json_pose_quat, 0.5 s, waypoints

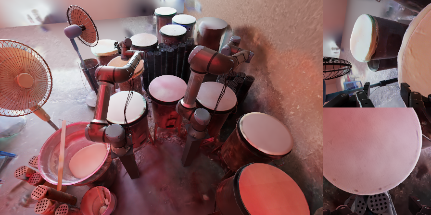R 424 -682 973, 0 0 -100, 82 57 0, 87. L 1000 265 988, 67 44 -59, -50 -32 -81, 55. Camera -548 115 1823, 62 -14 -77, -22 -98 0
{"right": {"position": [0.424, -0.682, 0.973], "rotation": [0.002, 0.463, 0.886, -0.001], "gripper": 0.087}, "left": {"position": [1.000, 0.265, 0.988], "rotation": [0.400, -0.783, 0.427, -0.213], "gripper": 0.055}}

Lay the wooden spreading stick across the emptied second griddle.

{"right": {"rotation": [0.002, 0.464, 0.886, -0.001], "gripper": 0.088}, "left": {"position": [0.923, 0.427, 0.947], "rotation": [0.323, -0.824, 0.445, -0.135], "gripper": 0.054}}
